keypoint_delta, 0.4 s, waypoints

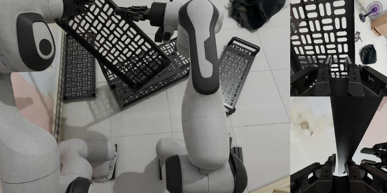R -79 485 496, -97 10 21, -23 -53 -82, 17. L -184 426 458, 28 68 68, 74 -60 29, 30. Camera 1190, 1 94 35, 100 -1 0

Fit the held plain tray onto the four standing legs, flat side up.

R548461493496474493504513514 L421486397476568436463530451
